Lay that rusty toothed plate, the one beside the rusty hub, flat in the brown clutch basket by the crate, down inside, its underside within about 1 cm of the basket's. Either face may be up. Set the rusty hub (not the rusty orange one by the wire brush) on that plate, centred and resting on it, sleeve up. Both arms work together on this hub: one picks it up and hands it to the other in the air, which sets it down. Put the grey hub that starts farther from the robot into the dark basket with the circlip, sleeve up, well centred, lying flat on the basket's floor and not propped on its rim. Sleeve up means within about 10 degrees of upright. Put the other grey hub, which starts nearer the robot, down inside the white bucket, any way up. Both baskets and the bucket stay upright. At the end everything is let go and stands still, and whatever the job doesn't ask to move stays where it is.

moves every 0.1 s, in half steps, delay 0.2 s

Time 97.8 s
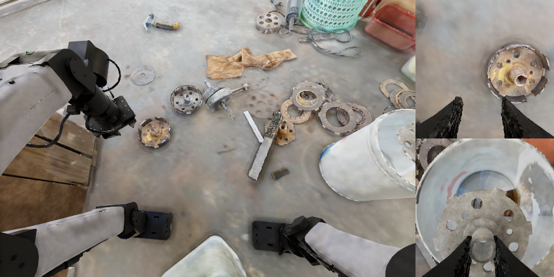C568 R606582276520597516565499424023 L436611302492599510580501559042

R523548511505502495490
R523556513505502495490
R521542512505502495490
R519544510505502493490
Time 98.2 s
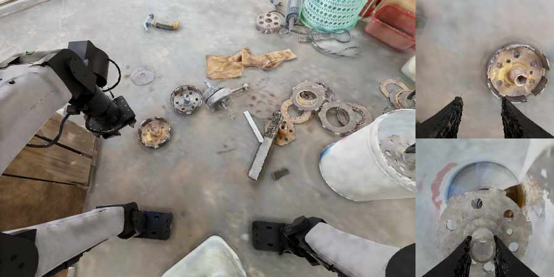C568 R607593275517598513564499423023 L436611302492599510580501559042

R519548514507500492490
R515564513507500492490
R515566511507500492490
R518558515508500490490
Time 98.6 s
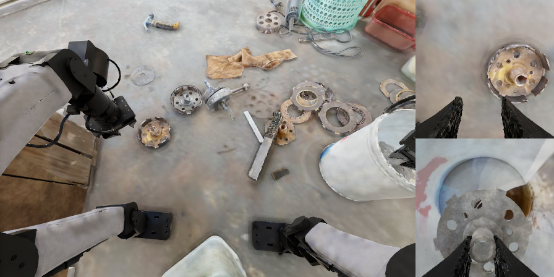C568 R608603275516598512563499423023 L436611302492599510580501559042

R520546518508500490490
R520532518508500490490
R520528516508500490490
R516528515507500492490
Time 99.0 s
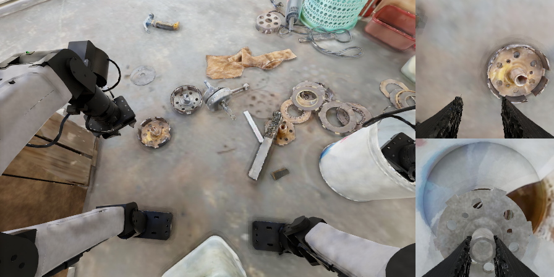C568 R608614274516598511563499423023 L436611302492599510580501559042

R513526512505500495490
R511520512505500495490
R511518512505500495490
R510518510
